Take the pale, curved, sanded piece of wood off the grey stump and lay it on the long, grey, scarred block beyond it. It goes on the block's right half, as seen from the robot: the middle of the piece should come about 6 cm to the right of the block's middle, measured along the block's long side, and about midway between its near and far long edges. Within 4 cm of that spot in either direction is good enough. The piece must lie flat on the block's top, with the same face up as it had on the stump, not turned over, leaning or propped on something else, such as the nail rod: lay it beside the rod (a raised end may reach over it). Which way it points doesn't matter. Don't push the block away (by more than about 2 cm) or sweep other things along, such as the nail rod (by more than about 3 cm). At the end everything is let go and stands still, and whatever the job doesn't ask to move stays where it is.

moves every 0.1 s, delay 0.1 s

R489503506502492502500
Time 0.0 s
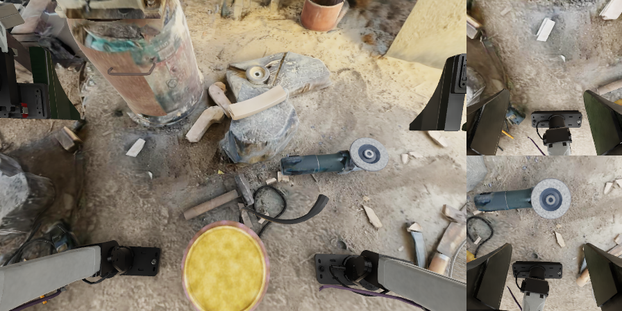C570 R591578293499588548600503496087 L412577300503588548600499495087

R477505511504484504500
R468508516505478506500
R460506518507473507500
R458505520508471508500
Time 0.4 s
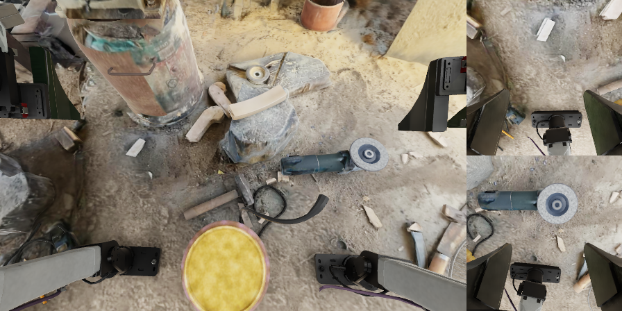C570 R587581296492587548600505507087 L412577300503588548600499495087

R457505520509471509500
R456505520509470509500
R456506521508470509500
R456506521508470510500
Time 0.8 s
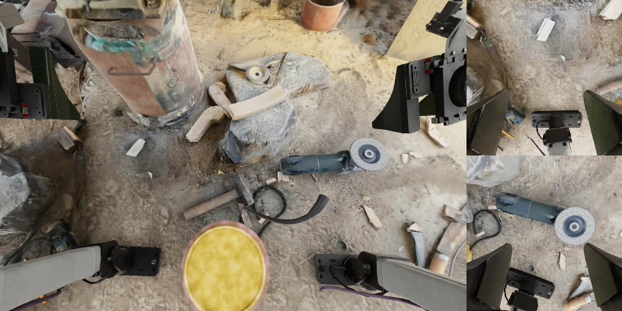C570 R575583302474583550594509533087 L412577300503588548600499495087

R456507521508470510500
R456507519508470510500
R455506518508469510500
R454506518508469510500
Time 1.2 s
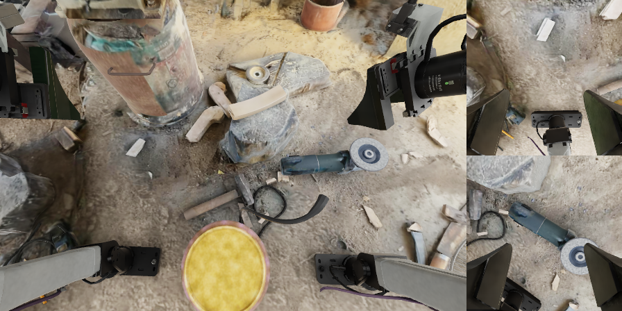C570 R564586308456578545581512557087 L412577300503588548600499495087

R455505517508469510500
R455503517508469511500
R455499517509469511500
R454496518510469512500
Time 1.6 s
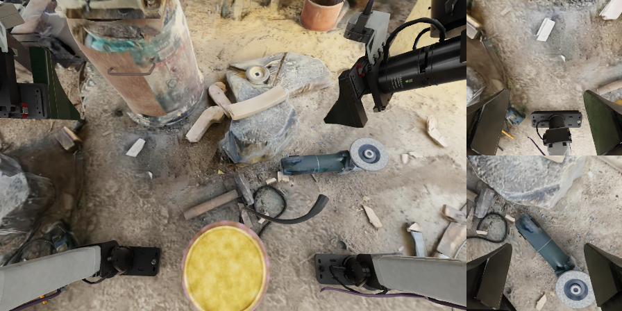C570 R552591314441574533562515577087 L412577300503588548600499495087

R454496516511469512500
R455499514510469512500
R455501512509469512500
R458502509507471512500
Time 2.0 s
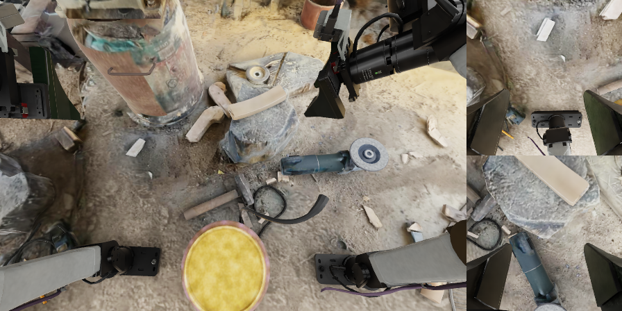C570 R540593321429567521537510592087 L412577300503588548600499495087

R462502504505474511500
R468501499502477510500
R477497494501483508500
R480496492499486508500
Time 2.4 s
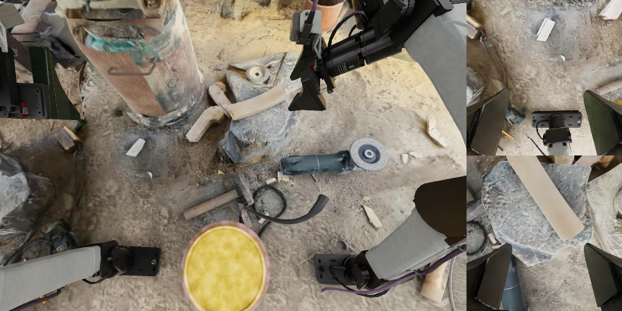C570 R530597327422562509515503599087 L412577300503588548600499495087

R481497490498487508500
R480497492498488508500
R481500492497489507500
R483500491496490506500
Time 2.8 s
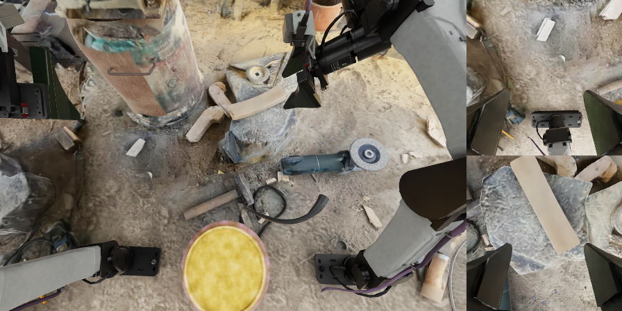C570 R527597328420560504505500600087 L412577300503588548600499495087

R484498491496490506500
R484498491496490507500
R485498489496491507500
R487498487495493506500
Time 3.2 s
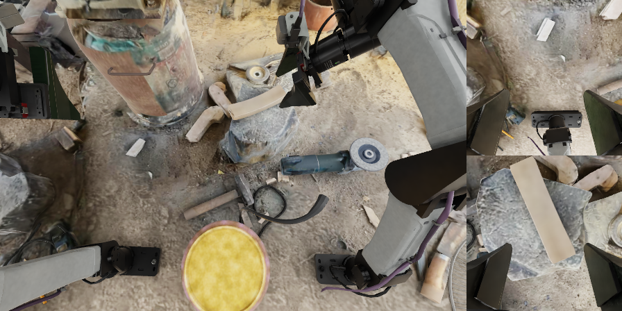C570 R524598330419559499498498600087 L412577300503588548600499495087

R489496487494495506500
R490495488495496505500
R491495489494497505500
R491496488494497505500
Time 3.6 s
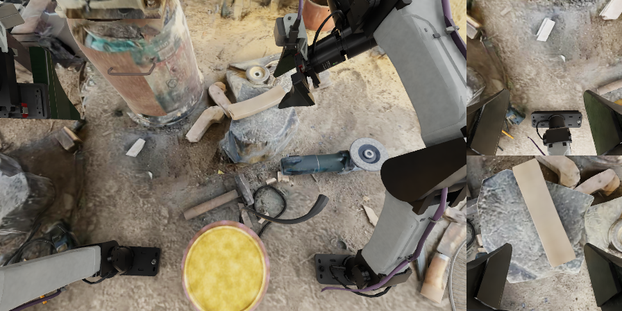C570 R523598330419559497495498600087 L412577300503588548600499495087

R492496489494497505500
R492497489494497505500
R491496489494497505500
R491496489494497505500
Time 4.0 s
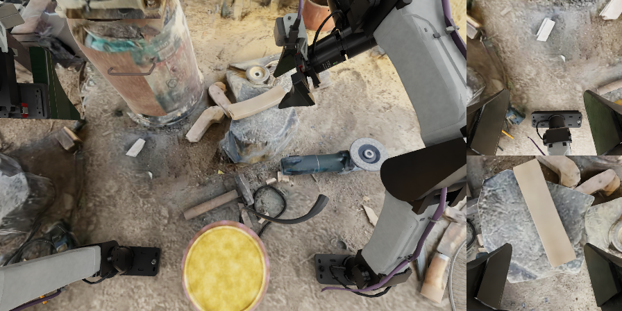C570 R523598329419559497495498600087 L412577300503588548600499495087

R491496489494497505500
R491497489494497505500
R492497489494497505500
R492497489494497505500
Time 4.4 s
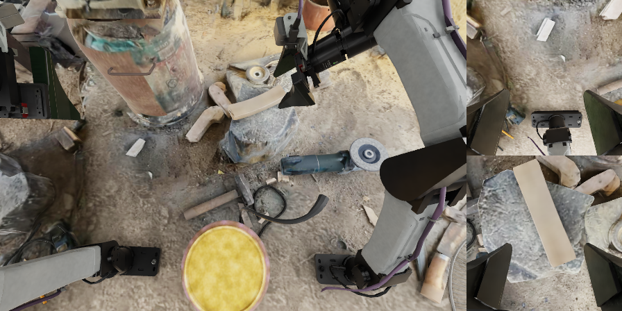C570 R523598329419559497495498600087 L412577300503588548600499495087

R492497489494497505500
R491497489494497505500
R491497489495497505500
R492497490495498505500
R494497491495498504500
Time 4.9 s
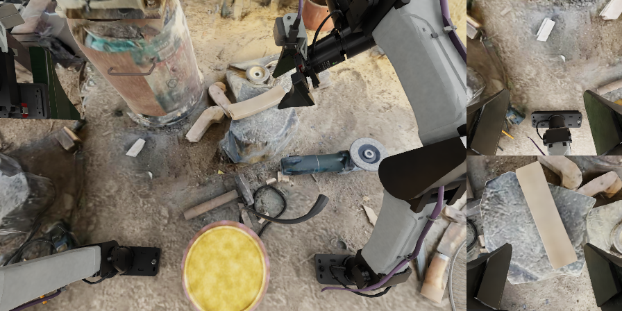C570 R523598329419558496494499600087 L412577300503588548600499495087

R494498491495498504500
R495498491496498504500
R495498492496499504500
R495498492496499504500
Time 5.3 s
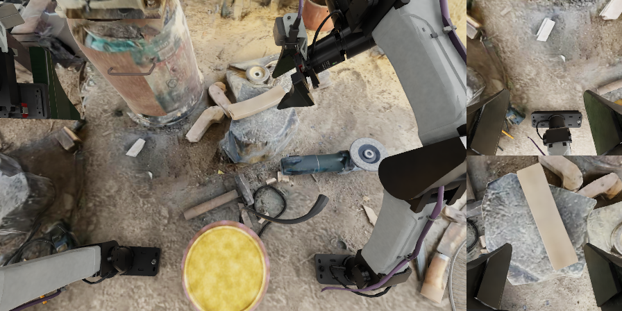C570 R522598329418557495494499600087 L412577300503588548600499495087

R495498492496499503500
R495497492496499503500
R495497493496499503500
R495497493496499504500
R487501494496498503500
R480506496496497503500
R473510498496496503500
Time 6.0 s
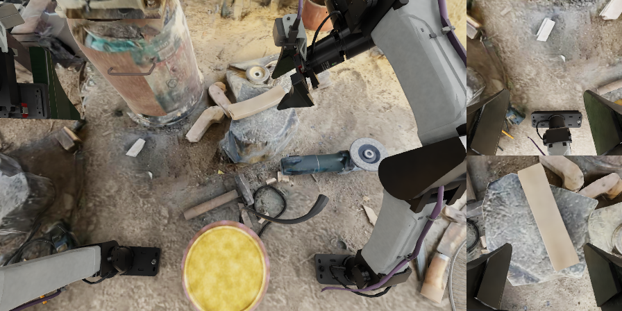C570 R522598328418557494493500600087 L412577300503588548600499495087

R471513502497496503500
R479508502497498504500
R484508502498500504500
R488507502498500504500
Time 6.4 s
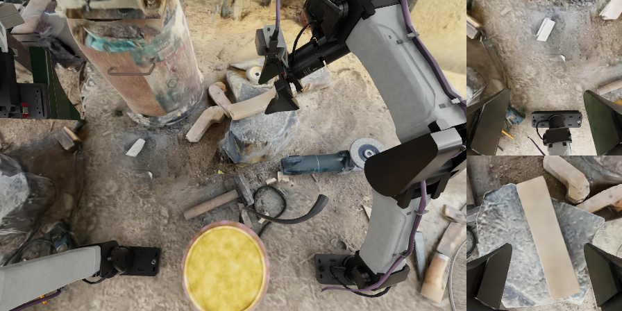C570 R515603328419557490488501599087 L412577300503588548600499495087

R488510500497500503500
R489505498497500503500
R491509496496500503500
R494509496495500503500
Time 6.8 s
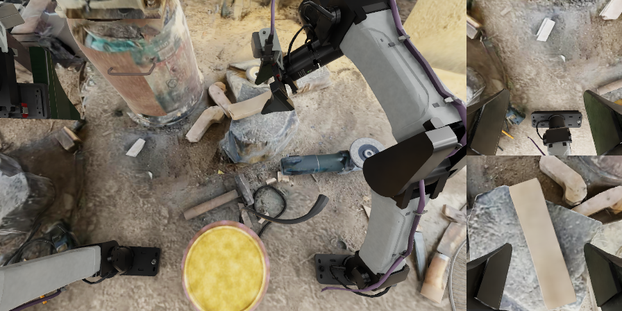C570 R513606330418557490488500599087 L412577300503588548600499495087

R495509495496500503500
R495506496497500503500
R495507495496500503500
R495502495498500503500
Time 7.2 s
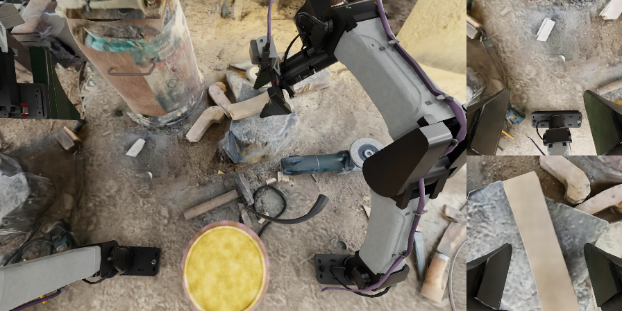C570 R513610330419557489488501599087 L412577300503588548600499495087

R495500495498500503500
R495497494497500503500
R497497494497500502500
R497497493497500502500
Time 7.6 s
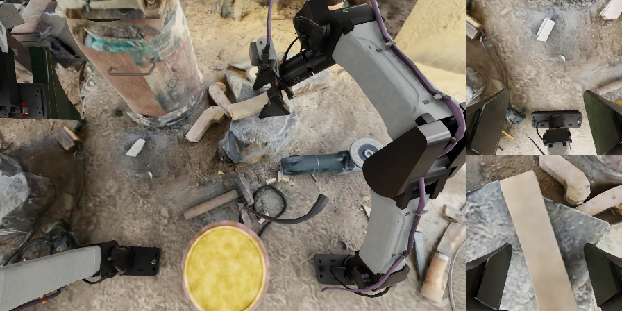C570 R512611330418556489488501599087 L412577300503588548600499495087

R497497493497500501500
R497497493497500501500
R497497493497500501500
R497497494497500502500
R497497494497500502500
R497497494
R497497494
R498497494497500502500
R498497494497500501500
R498497494497500501500
R497497494
R497497495
R497497495
R497497495
R497497495
R497497495
R497497495
R498497495
R499497496
R500498497
R501498497
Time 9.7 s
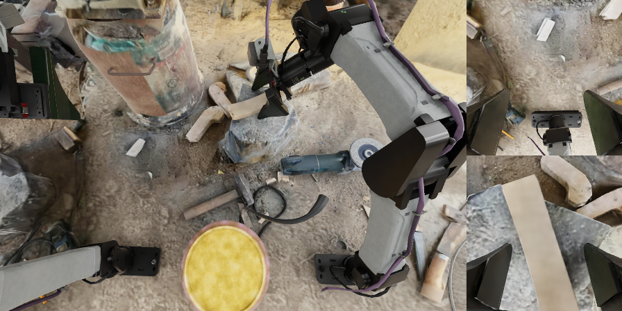C570 R511611330418556489488502599087 L412577300503588548600499495087

R501498497
R501498497499500501460
R501498498500500501460
R501498498500500501460
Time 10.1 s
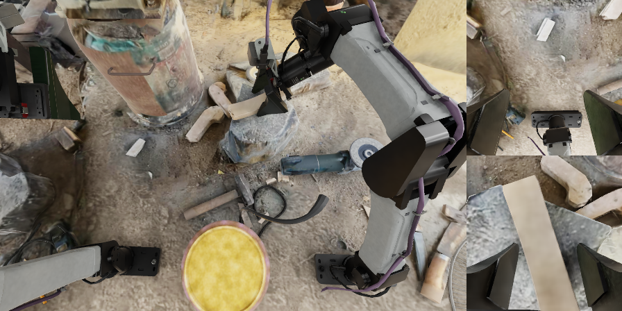C570 R511611329417555489488502599059 L412577300503588548600499495087

R502498498500501500460
R502498497500501500460
R503498498500501500462
R503498498499500500462
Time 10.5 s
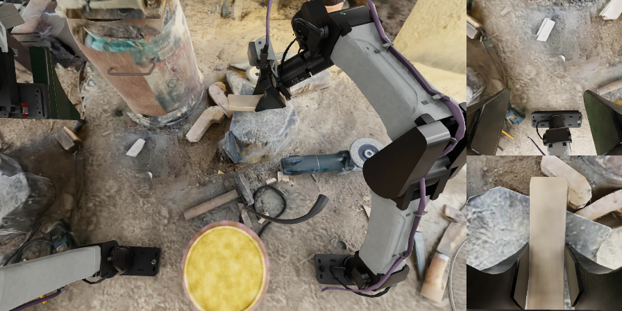C570 R511611330417554489488502599039 L412577300503588548600499495087

R503498498499500500462
R503498498
R503498498
R506477503499505500490
R510456508499510500490
R514454516500517500490
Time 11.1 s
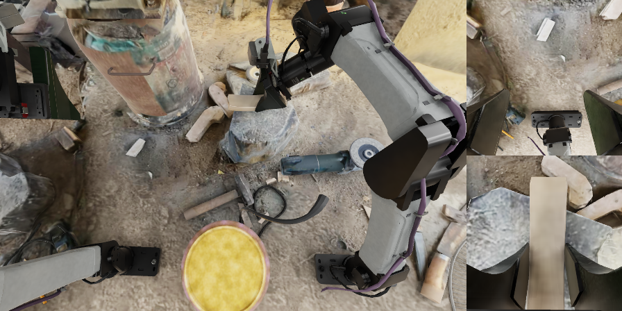C570 R511609329417554490490503599039 L412577300503588548600499495087

R517466521501522499490
R522486524499526498490
R524488531503528498490
R522484537507529499490
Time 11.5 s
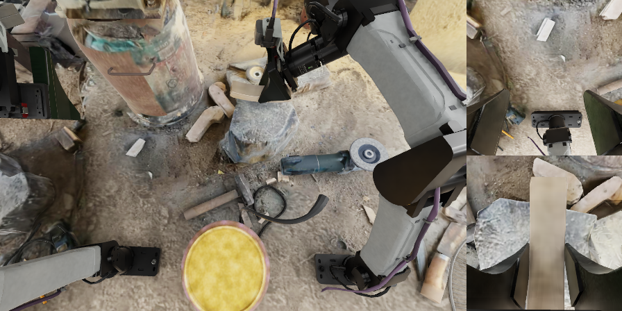C570 R514603332417555500508511599039 L412577300503588548600499495087

R522481540509530499490
R522479542511530499490
R522479543511531499490
R523479543511531499490
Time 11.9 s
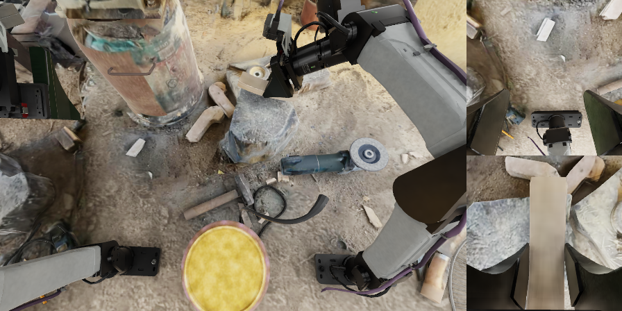C570 R519605338421558520532512594039 L412577300503588548600499495087

R525478543511532499490
R526477543512532499490
R527475543512532499490
R528474543512533499490
